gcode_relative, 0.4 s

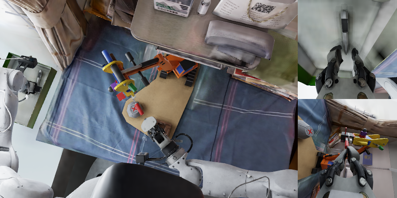R 295 40 208, 57 82 0, -17 12 98, 0. L 314 556 1, 6 0 -100, 8 -100 0, 28. Camera 218 8 1192, 16 4 -99, 27 -96 0

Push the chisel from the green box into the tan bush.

T2 G91 G1 X-0.6 Y1.1 Z-9.7 A0.1 B1.2 C0.0 S27.6
